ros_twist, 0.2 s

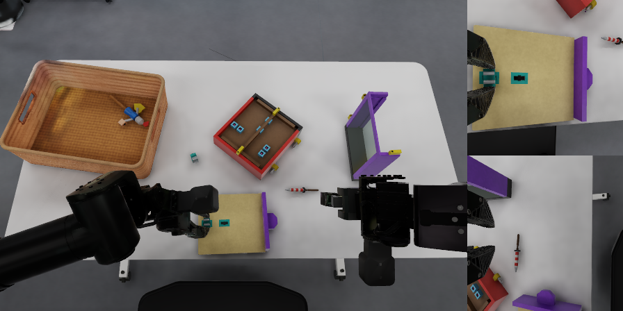R 354 -242 157, 34 1 -94, -4 100 0, 25. L 316 51 36, 4 -43 -90, -100 -7 -1, 25. Camera 146 -6 872, 39 -1 -92, 2 -100 2

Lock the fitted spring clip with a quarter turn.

right_twist: {linear: {x: 0.000, y: 0.000, z: 0.000}, angular: {x: 0.00, y: 0.00, z: 0.00}}
right_gripper: {position: 0.025}
left_twist: {linear: {x: 0.005, y: -0.002, z: 0.006}, angular: {x: -0.01, y: -0.01, z: -0.02}}
left_gripper: {position: 0.000}
